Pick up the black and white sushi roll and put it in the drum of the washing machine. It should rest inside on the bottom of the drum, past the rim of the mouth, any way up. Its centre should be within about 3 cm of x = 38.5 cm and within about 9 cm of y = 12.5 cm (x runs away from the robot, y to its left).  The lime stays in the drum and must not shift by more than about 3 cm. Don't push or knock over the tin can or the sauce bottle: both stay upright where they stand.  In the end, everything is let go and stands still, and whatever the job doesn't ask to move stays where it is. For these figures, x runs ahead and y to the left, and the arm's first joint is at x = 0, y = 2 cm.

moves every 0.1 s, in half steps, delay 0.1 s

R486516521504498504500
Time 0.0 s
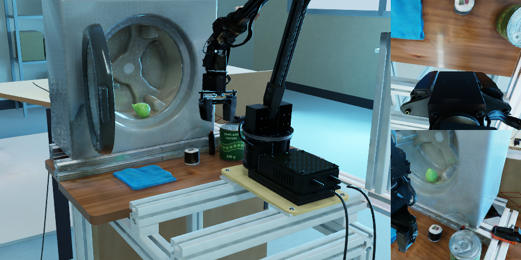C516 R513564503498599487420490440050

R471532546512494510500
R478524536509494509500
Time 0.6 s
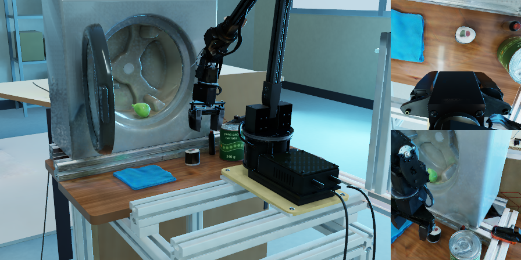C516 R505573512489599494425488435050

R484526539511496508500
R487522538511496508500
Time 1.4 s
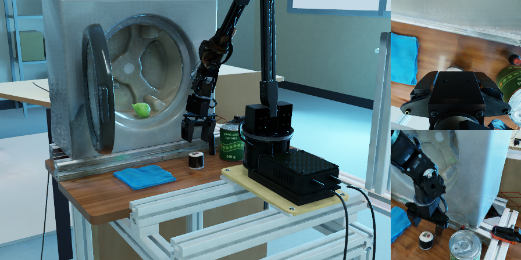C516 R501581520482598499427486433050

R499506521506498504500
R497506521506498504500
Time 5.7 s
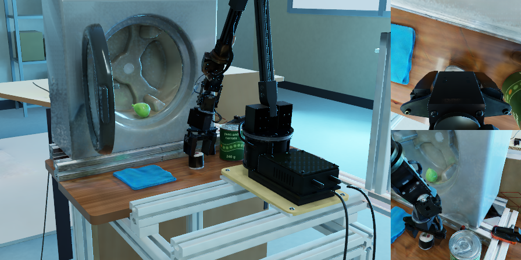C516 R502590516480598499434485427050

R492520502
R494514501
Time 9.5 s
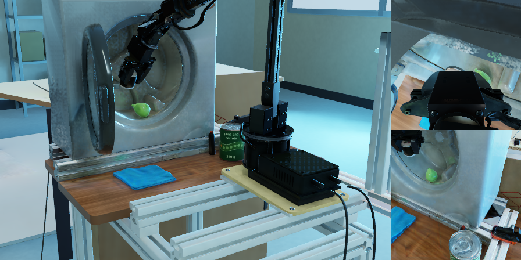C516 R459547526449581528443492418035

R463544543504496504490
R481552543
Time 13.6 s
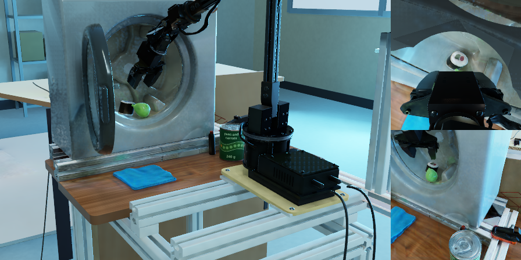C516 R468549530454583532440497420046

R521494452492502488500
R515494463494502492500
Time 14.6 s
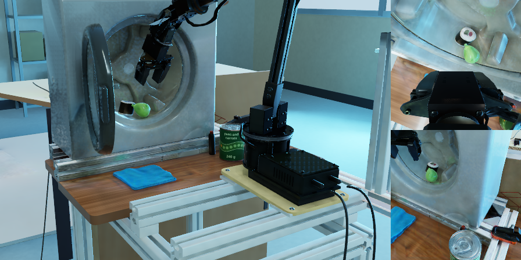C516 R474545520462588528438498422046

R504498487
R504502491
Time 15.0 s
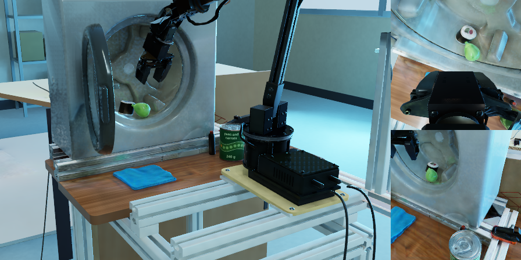C516 R474545519462588528437498422046

R502500495
R504502494
R502502495
hold
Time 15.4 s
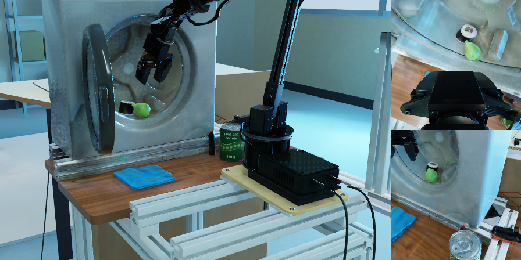C516 R474545518463589528437498422046

hold
hold
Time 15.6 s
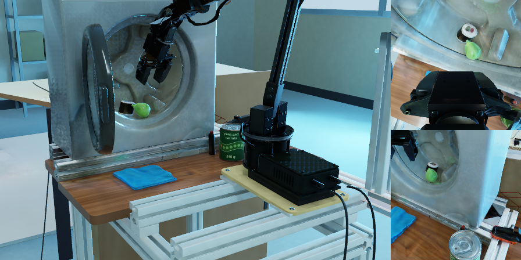C516 R474545518463589528438498422046

hold
hold
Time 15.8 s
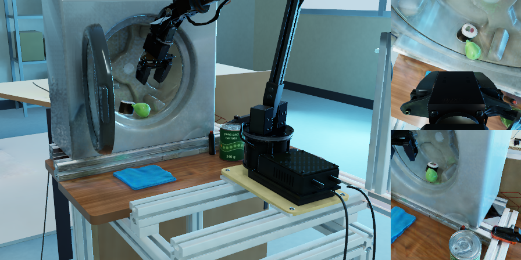C516 R474545518463589528437498422046

hold
hold
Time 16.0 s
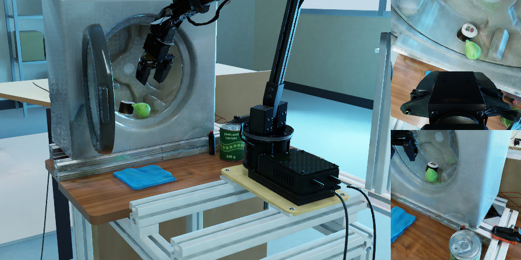C516 R474545518463589528437498422046

hold
hold
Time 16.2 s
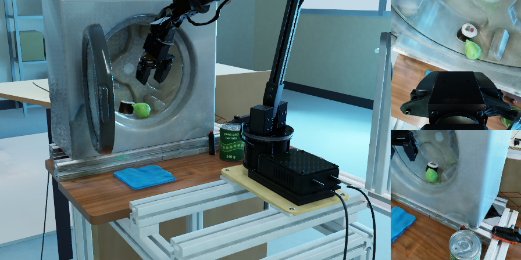C516 R474545518463589528437498422046

hold
hold
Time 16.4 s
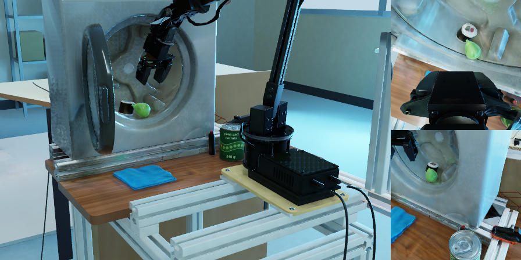C516 R474545518463589528437498422046

hold
hold
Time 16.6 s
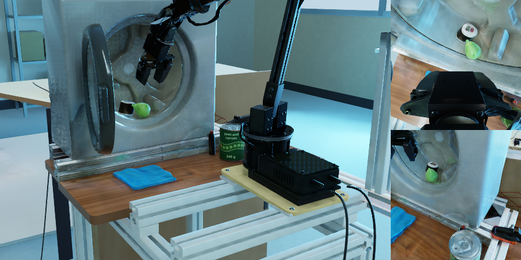C516 R474545518463589528437498422046

done
